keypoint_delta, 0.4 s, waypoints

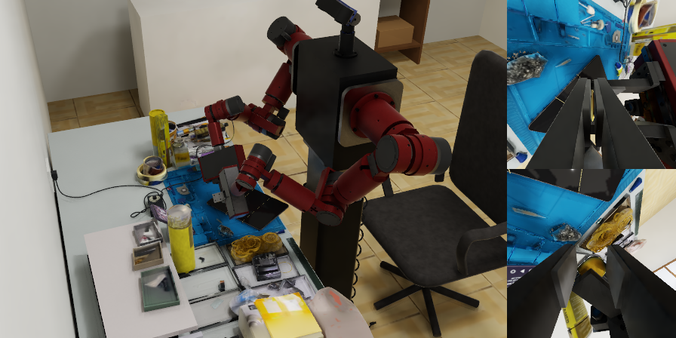R -74 1157 1545, 24 71 -66, 84 -50 -23, 28. L -86 1152 1521, -24 71 66, -24 -71 67, 3. Camera 1276, 0 56 83, 100 0 0

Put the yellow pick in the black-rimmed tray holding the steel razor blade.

R500500500504498499496502501 L500500500501504496499497502
